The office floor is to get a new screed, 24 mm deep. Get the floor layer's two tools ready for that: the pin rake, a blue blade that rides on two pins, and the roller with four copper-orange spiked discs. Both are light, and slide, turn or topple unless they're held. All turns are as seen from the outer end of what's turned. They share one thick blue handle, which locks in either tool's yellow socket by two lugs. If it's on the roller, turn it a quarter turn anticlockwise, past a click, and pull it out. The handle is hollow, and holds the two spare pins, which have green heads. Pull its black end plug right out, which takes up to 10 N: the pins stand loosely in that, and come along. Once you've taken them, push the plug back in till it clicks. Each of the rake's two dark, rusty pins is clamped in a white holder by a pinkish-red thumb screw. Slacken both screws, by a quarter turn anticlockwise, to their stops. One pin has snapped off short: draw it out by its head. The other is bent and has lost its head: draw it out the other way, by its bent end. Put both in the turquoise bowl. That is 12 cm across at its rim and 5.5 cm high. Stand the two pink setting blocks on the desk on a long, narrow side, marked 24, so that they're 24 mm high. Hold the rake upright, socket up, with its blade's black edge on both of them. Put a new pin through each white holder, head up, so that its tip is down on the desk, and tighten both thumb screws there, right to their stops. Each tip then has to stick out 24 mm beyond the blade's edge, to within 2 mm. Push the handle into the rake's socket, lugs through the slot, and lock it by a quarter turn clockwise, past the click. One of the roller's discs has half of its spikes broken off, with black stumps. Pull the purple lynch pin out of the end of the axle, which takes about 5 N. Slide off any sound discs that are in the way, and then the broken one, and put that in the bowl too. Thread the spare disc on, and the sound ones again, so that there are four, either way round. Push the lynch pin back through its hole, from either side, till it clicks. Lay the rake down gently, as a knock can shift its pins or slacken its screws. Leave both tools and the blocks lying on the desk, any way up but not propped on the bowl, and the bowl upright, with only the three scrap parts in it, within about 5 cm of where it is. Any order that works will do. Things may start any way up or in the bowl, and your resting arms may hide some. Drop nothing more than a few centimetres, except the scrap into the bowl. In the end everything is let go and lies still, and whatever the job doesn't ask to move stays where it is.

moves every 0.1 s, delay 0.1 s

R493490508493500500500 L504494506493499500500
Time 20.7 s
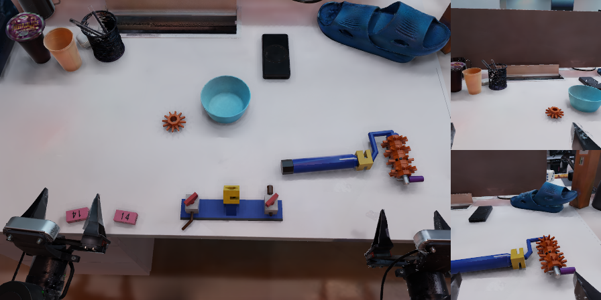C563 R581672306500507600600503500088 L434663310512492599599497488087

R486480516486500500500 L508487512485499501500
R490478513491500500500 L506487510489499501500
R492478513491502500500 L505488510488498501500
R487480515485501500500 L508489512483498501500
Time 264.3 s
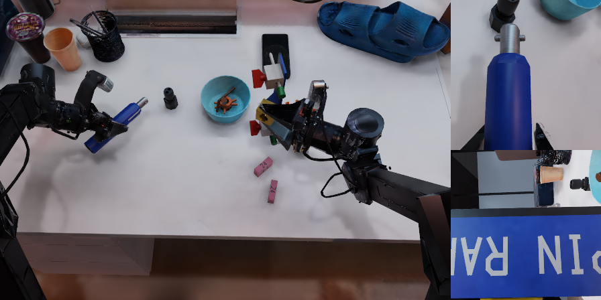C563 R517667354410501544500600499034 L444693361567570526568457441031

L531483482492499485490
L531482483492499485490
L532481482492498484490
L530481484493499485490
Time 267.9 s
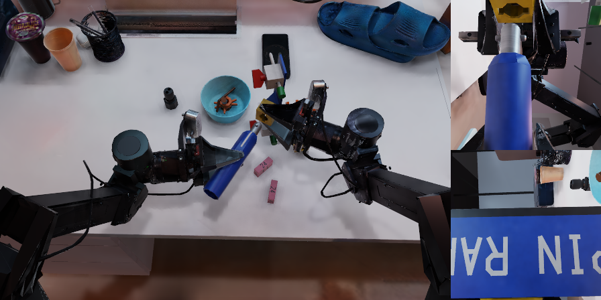C563 R517667354410501544500600499034 L508667329599501513501400502031

L500498502
L500498501
hold
hold
hold
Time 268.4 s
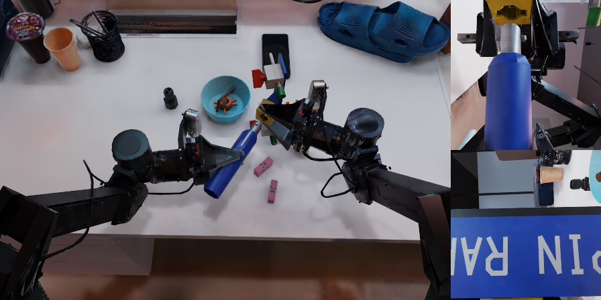C563 R517667354410501544500600499034 L508666329599500513500400501031

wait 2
L505501501501497500490
L509503502501494500490
L508503503501495501490
L505503505
L502503504
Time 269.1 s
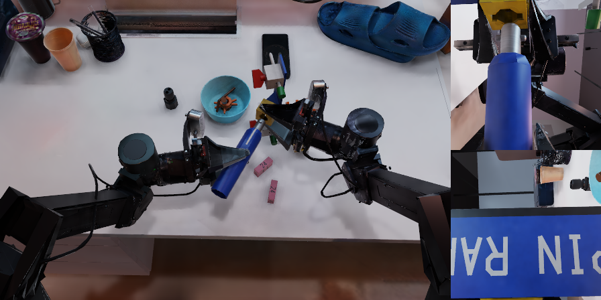C563 R517667354410501544500600499034 L511666330598500518501400499031

L500502502
L502503503
L503502506
L504502507
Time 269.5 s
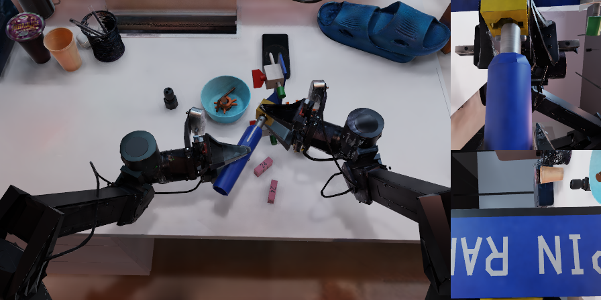C563 R517667354410501544500600499034 L511666331598500518501400499031

L504502507
L505502509
L505501510
L503501507
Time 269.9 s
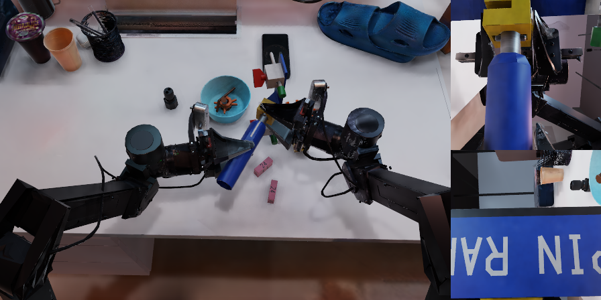C563 R517667354410501544500600499034 L513667335598501518501400499031

L503501506
L503501506
L504501507
L504501508
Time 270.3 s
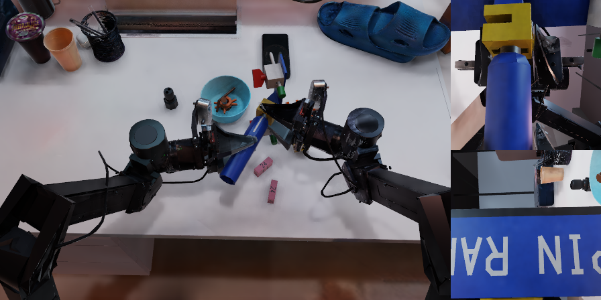C563 R517667354410501544500600499034 L514667337598501518501400499031

L503501506
L501501504
R498500498 L500501502
R498501498 L500501502
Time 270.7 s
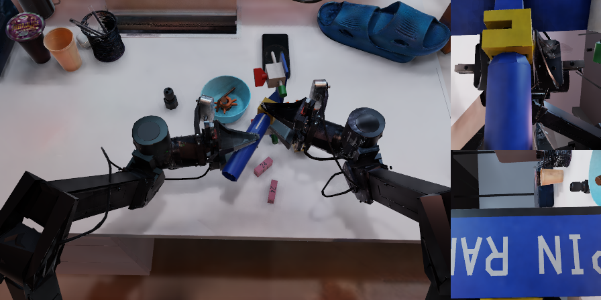C563 R518667355411501545500600499034 L515667338598501517501400499031

R498501498 L500501502
R498500498 L500501502
R498500498
R498501498
R498501498
R498500498
R498500498
R498500498
R498500498
R498500498
R498501498497499495490 L500501501504499506490
R498501499494499489490 L500502501508499513490
R498500499492499486490 L500501502511499517490
R499500498491499485490 L500501502512499518490
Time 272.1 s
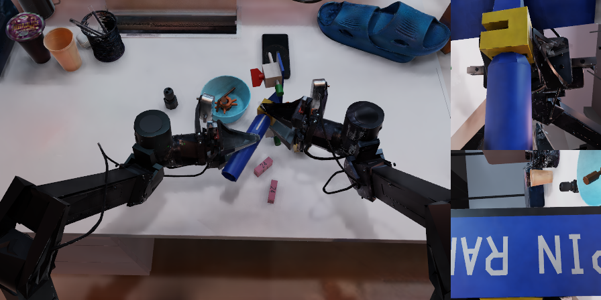C563 R518667355412513545511599493034 L515667338598511517513401493031

R499504497490499485490 L500504501511499519490
R499505496489499485490 L499505500511499519490
R499504496490499485490 L499504500512500519490
R499502495490499485490 L499503500513500519490
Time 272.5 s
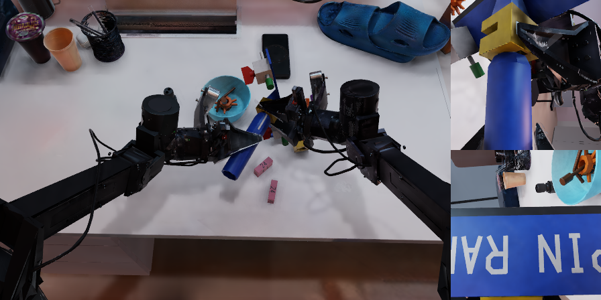C563 R518668355416532543527595483034 L515668339594529520532407482031

R500502495489498485490 L499502500513500519490
R500501494489498486490 L498501499512500518490
R499503494488498486490 L498502499511500518490
R500505493488499486490 L498503499510501519490
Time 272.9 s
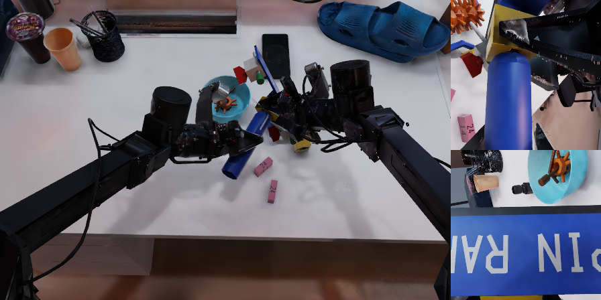C563 R518668355425555538548584473034 L515669339583548527555423468031

R500504493488499486490 L498503499511501519490
R501503493488499487490 L498502499511501518490
R500503493491499492490 L499501499507501511490
R501502493494499497490 L499500498503501504490
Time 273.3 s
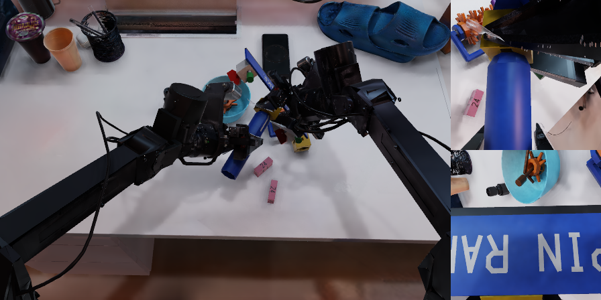C563 R518668355435569532560573466034 L514669340572561533569439461031

R501504493494500499490 L500502498503502502490
R501504493494500500490 L500502499503502502490
R501504493495500500490 L500502499503502502490
R501504494495500500490 L500502499503502502490
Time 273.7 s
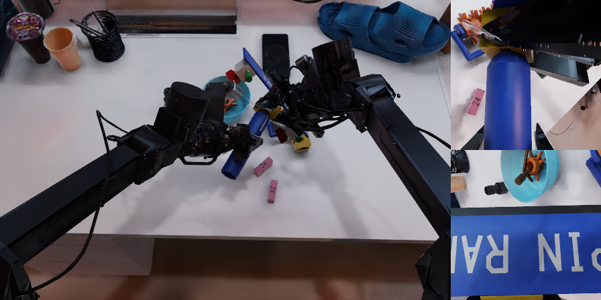C563 R518668355436570532561572466034 L514669339572561533569439461031

R501504494495500500490 L500501500503502502490
R501503496496500500490 L500500500502501501490
R500501497
R500501497 L500499502
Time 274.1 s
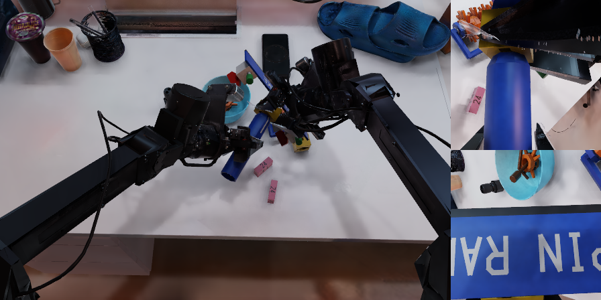C563 R518669354436571530561570464034 L514670339572562532569441459031

R500500498 L500499502
L500499502
R500500498 L500498502
L500498502
L499499502501499500519
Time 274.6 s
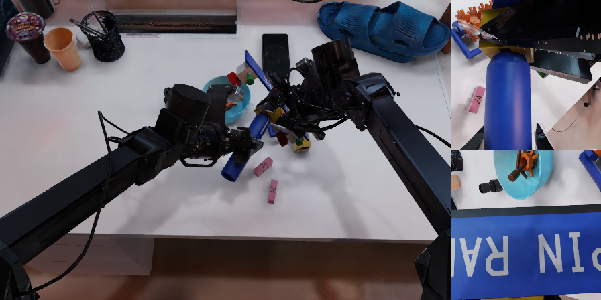C563 R518669354436571530561570464034 L514670338572562532569441459031

L499499502501499500519
R500499502 L501499499498500498514
R506499513507502498490 L502501492494502497500
R509499515507503497490 L503501491494502497500
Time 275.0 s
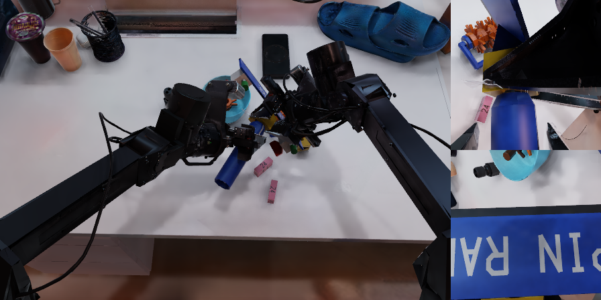C563 R516669351433570524560570461034 L514669340570561536571445456048

R507500511505502497490 L502502493495501498500
R503500505503501498490 L501501496
R500499502 L489492493
L479482488
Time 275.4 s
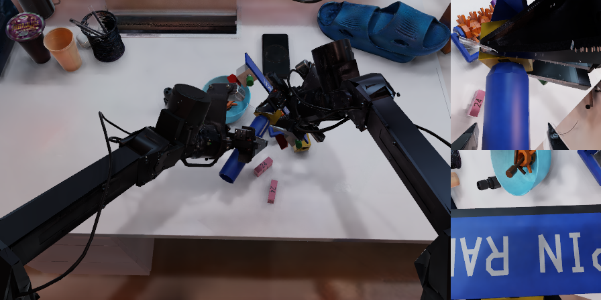C563 R518669353435571528561570463034 L513670338572562533570441458048

L472474496504499502500
L473473505507499503500
L477480509507499504500
L477480515508499504500
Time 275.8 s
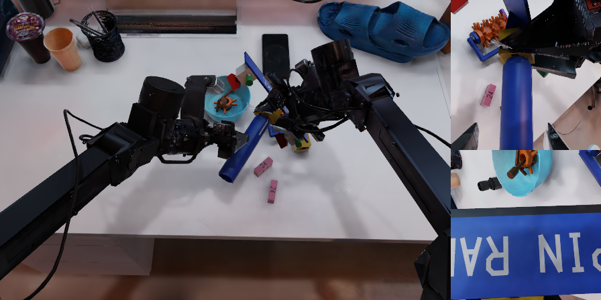C563 R518669353436571528561570463034 L503660339570561538571445457048

L475479519510498505500
L474477521512498506500
L482485514509498504500
L481489516509499504500
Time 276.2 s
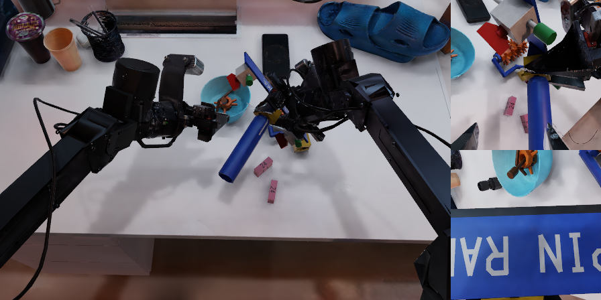C563 R518669353436571528561570463034 L495653346566560546575453453048

L476491520511498505500
L470489526514497506500
L481491518510498505500
R492499503505499499490 L481495518511498505500
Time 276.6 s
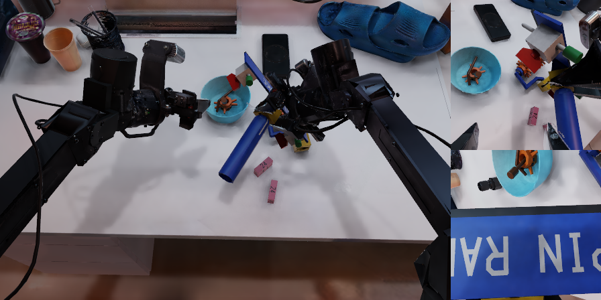C563 R518669353436571528561570463034 L486651353561558554579463451048

R485498506509497497490 L476498522512498505500
R479496507512496496490 L469501527514497506500
R478495508513496496490 L471509526514497506500
R480496511514497495490 L476519524513498506500
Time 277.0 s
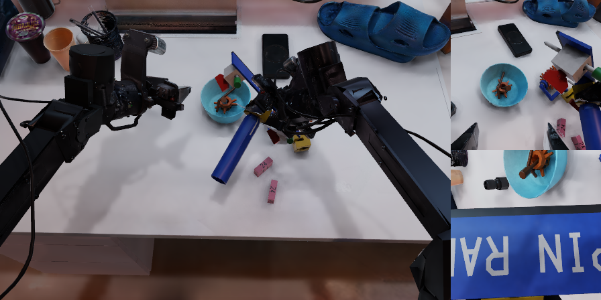C563 R512669354437570533565571473034 L477651359557553563582473449048

R481497512514497495490 L478525523511498505500
R481497512514497495490 L482528519510498504500
R480497512514497496490 L485530516509499503500
R480496513515497496490 L488532513508499503500
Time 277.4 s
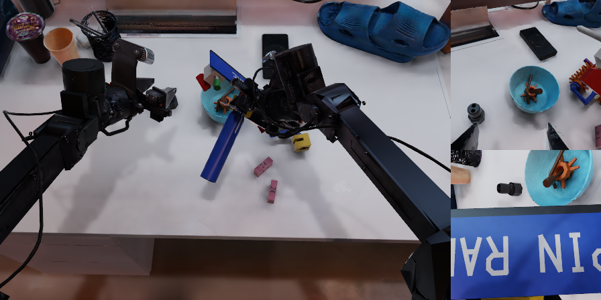C563 R504668357439568542571570490034 L469664367552549570584484449048

R487497511510499497490 L494518509506500502500
R488496511510499497490 L495518509506500501500
R485496512512499496490 L494524510506500501500
R481495513515498495490 L491536510505499502500
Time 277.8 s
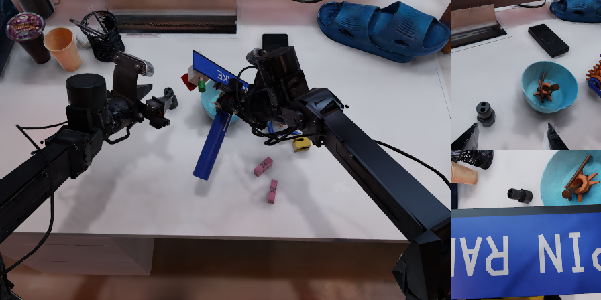C563 R499668360441565548574567500034 L466674369551545573585488448048

R485495509510498497490 L494523507504500502500
R486494510510498497490 L494519508505500502500
R486494513512499497490 L493523509506500501500
R482495514515499496490 L491536509505499502500
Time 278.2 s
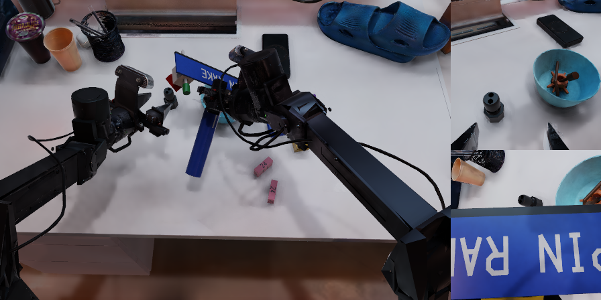C563 R493667362442562553577563512034 L464685372549544575585492449048

R486495509511498497490 L495523506504500501500
R486493510511498497490 L495519507506500501500
R486492512512499497490 L494521509506500501500
R486493514513500497490 L492529507504499502500
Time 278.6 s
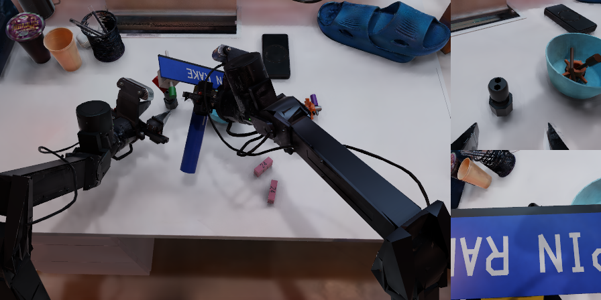C563 R487666364442558557579557522034 L461695374548541577586495449048

R486495510511499498490 L494523506504499502500
R492494508508500499490 L497510505504500501500
R498494508505501500490 L500506508503500501500
R501493508503502501490 L502505510
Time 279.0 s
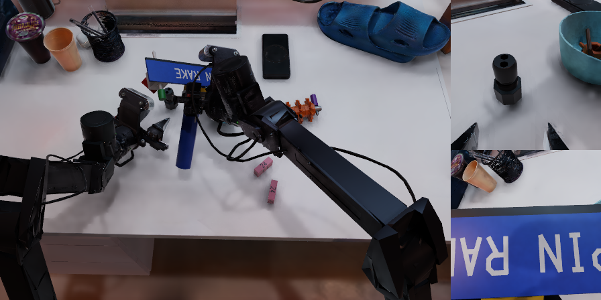C563 R483667364442555560580553529034 L460702376547540578586497449048

R500494507503502501490 L503507510
R500495506503502501490 L503505509
R500496506502502501490 L502505508502499501500
R500497505 L503504508
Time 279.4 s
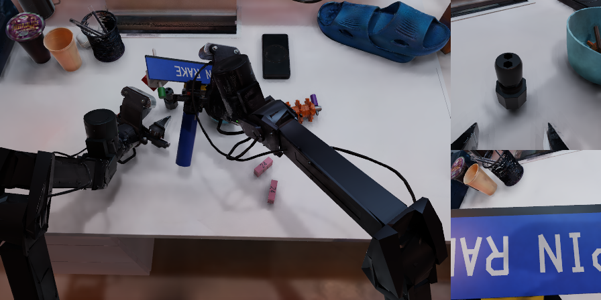C563 R483666365442554561580553529034 L460704378547540578586497449048

R500498503 L502504508
R501499502 L502504508
L501502506
L501501504
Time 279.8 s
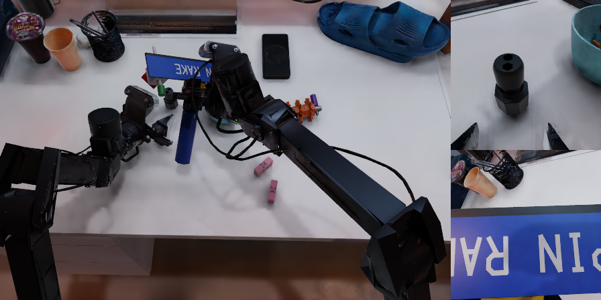C563 R483665366443554562580553528034 L461707380547540579586498450048

L501499502
hold
hold
hold
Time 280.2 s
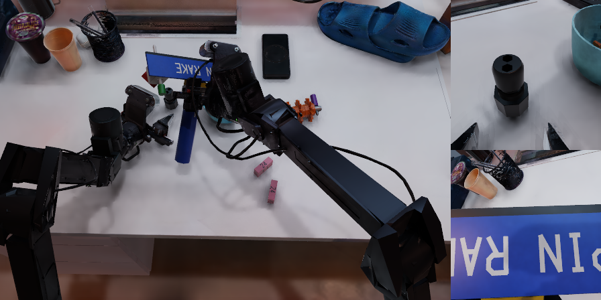C563 R483665366443553562580553528034 L461706381547540579586498450048

hold
hold
hold
L505503511501497500500
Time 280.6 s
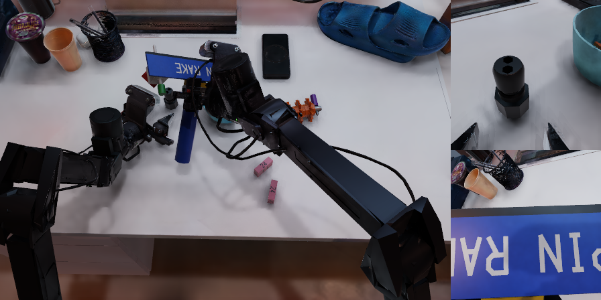C563 R483665366443553562580553528034 L461706381546540579587499450048

L510506522502494500500
L511507523501496499500
L508506519
L504504512
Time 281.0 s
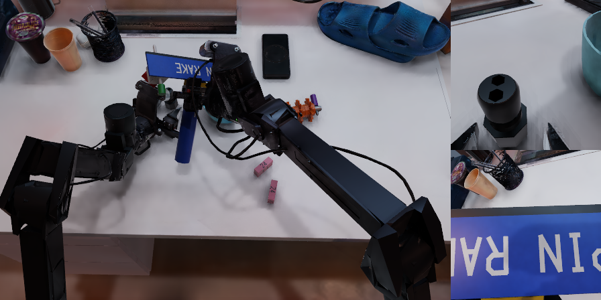C563 R483665366443553562580553528034 L465709388544538582588500453048

L502504507
L500503503499499500472
L499501501499499500472
L499501500499499500482
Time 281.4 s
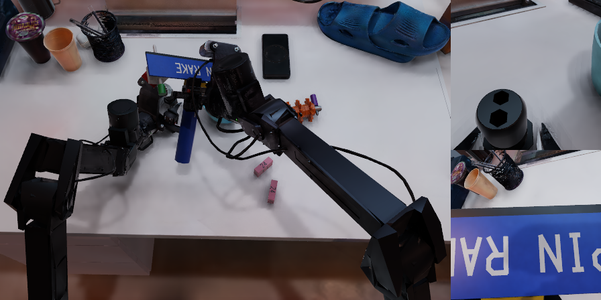C563 R483665366443553562580553528034 L466709390543538582589500454035

L499501500499500500491
L500501500499500500491
L500501500499500500491
L496488495498501500490
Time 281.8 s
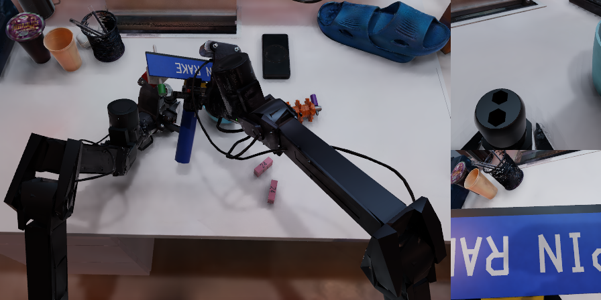C563 R483665366443553562580553528034 L466709390543538582589500454030

L493475490497502500490
L486478480494505500490
L479485474493507500490
L477497470490508500490
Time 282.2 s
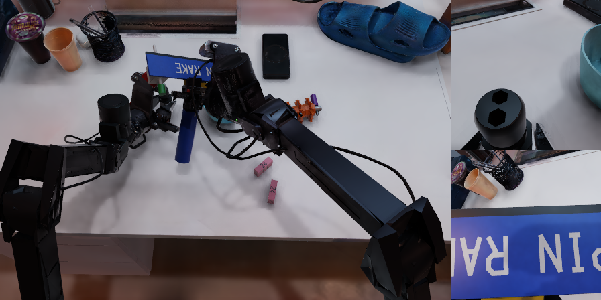C563 R483665366443553562580553528034 L461703384546544577587496451030

L482499466489509500490
L486496464489510499490
L490495468491510499490
L494497465490511499490
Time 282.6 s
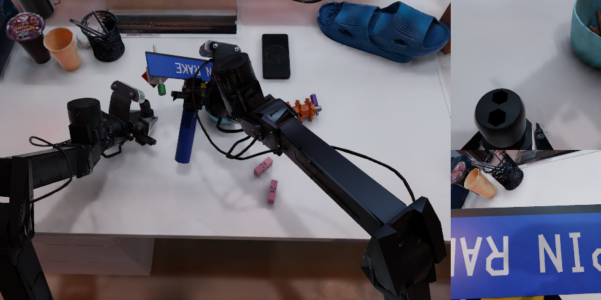C563 R483665366443553562580553528034 L454703373552554566582488445030

L496497461488511499490
L498497467490509499490
L502497466490510499490
L504498461488511499490
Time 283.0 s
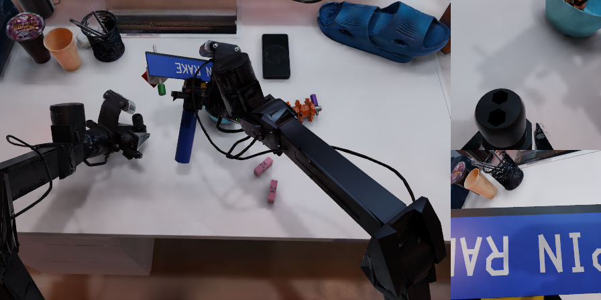C563 R483665366443553562580553528034 L451703361557563553577481439030

L505496466490510498490
L507496466489509498490
L510496463488510498490
L511494468490509497490
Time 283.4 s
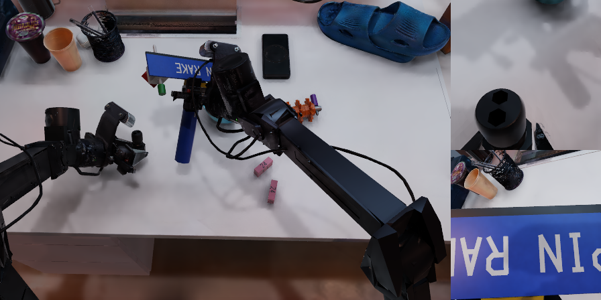C563 R483665366443553562580553528034 L452702348562570536571471435030

L515494468491509497490
L519494466490509497490
L521494467490509497490
L523496468489508497490
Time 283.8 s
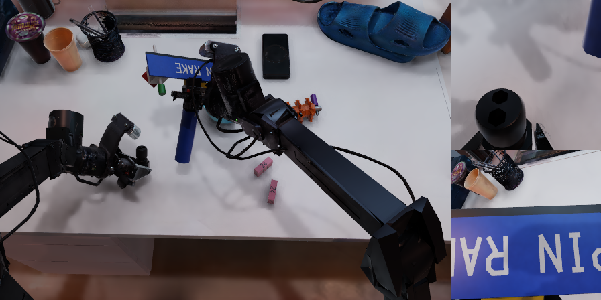C563 R483665366443553562580553528034 L456701339565573524565464433030

L523496471490507497490
L522495474492507497490
L518495478493505497490
L513496484495503497490
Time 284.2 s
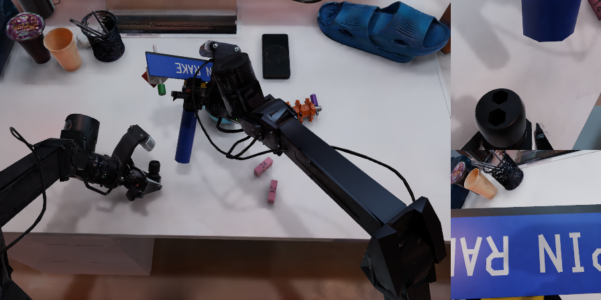C563 R483665366443553562580553528034 L464701329566574510559456432030

L513498490496502497490
L513500495497502497490
L513500496497501497490
L511501498498501497490
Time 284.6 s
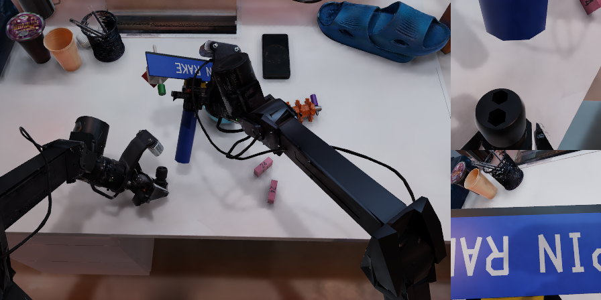C563 R483665366443553562580553528034 L467701327566574506558454433030

L510500499499501497490
L510501498498501498490
L510500498498501498490
L508500498
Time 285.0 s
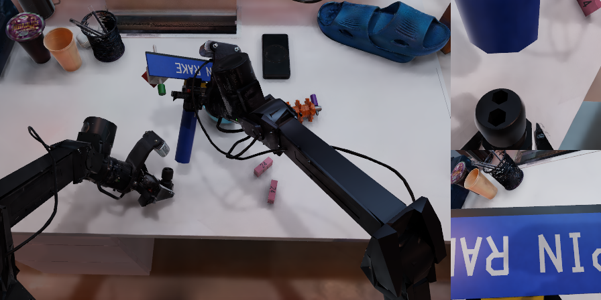C563 R483665366443553562580553528034 L470702327567574505557453433030

L505499499
L503499500
L502499499
L502499499
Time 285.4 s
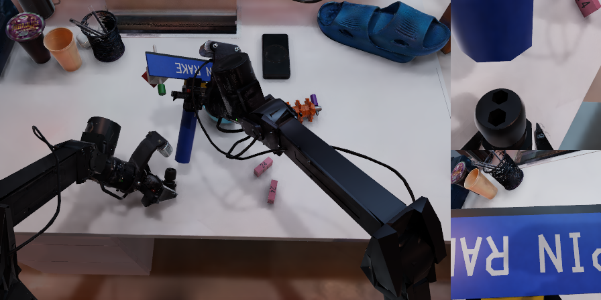C563 R483665366443553562580553528034 L471702327567574504557453433030

L502498499
L502498499
L502498499
L502498498
L501499498
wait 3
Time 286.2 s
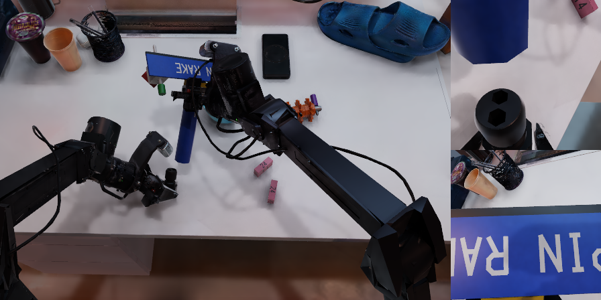C563 R483665366443553562580553528034 L471702326568573504556452433030

hold
L504501504
L508502507
L509502508501500501490
L507501508
